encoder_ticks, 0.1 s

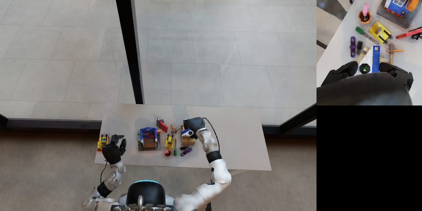R joints -63 -69 68 20 1 -5 15, 363 -207 149, -14 20 -97, 86 52 -2, 40, tips -21 62 130, -23 109 125, -51 43 53. L joints -7 35 -33 -38 17 49 59, 304 127 218, 85 -44 -30, 47 34 82, 16, tips 19 70 124, 14 87 122, 47 33 51. Camera 31 -30 1110, 45 -1 -89, 0 -100 2
1332,1261,2825,2280,2063,1993,2214,40,-21,62,130,-23,109,125,-51,43,53,1963,2441,1674,1620,2240,2605,2714,16,19,70,124,14,87,122,47,33,51

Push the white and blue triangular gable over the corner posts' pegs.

1294,1212,2830,2208,2045,1897,2276,0,-21,62,130,-23,109,125,-51,43,53,1963,2441,1674,1620,2240,2605,2714,21,19,70,124,14,86,122,47,33,51
